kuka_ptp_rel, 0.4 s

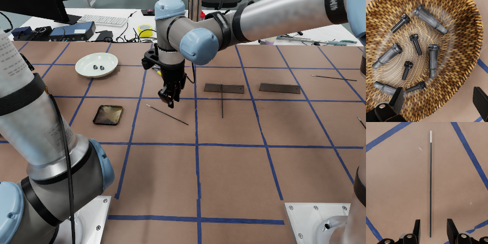R joints 124 -65 97 -122 -90 -25, 438 82 89, 0 0 -100, 86 -51 0, 37. L joints -46 -105 -108 -58 90 2, 475 654 113, 0 0 -100, 67 -74 0, 88. Camera -90 41 591, 65 1 -76, 2 -100 1

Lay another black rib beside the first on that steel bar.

R: PTP_REL {A1 0.46, A2 2.79, A3 -0.74, A4 -2.06, A5 -0.01, A6 0.49}
R: GRIP(36.4)
L: GRIP(88.6)
